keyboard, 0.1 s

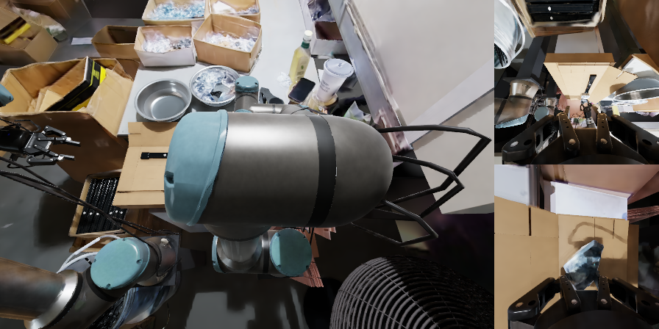R 14 735 417, 1 98 -21, 2 -21 -98, 53. L -577 594 329, 89 45 2, -2 0 100, 50. Camera 754, 2 90 43, 100 -3 0

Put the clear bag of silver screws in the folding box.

R> r6 z26 L> x1
